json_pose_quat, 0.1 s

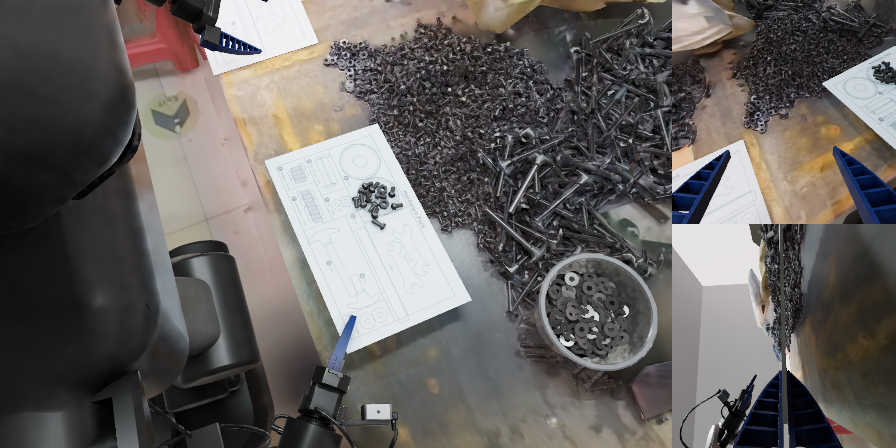R 236 -111 79, 63 77 -11, -10 -6 -99, 3. L 247 412 181, 75 -31 -58, -39 -92 -1, 102. Camera 179 -212 947, 10 29 -95, 95 -32 0
{"right": {"position": [0.236, -0.111, 0.079], "rotation": [0.634, -0.696, 0.264, -0.210], "gripper": 0.003}, "left": {"position": [0.247, 0.412, 0.181], "rotation": [0.089, 0.871, -0.178, 0.449], "gripper": 0.102}}

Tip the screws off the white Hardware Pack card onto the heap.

{"right": {"position": [0.279, -0.090, 0.081], "rotation": [0.641, -0.704, 0.246, -0.181], "gripper": 0.000}}
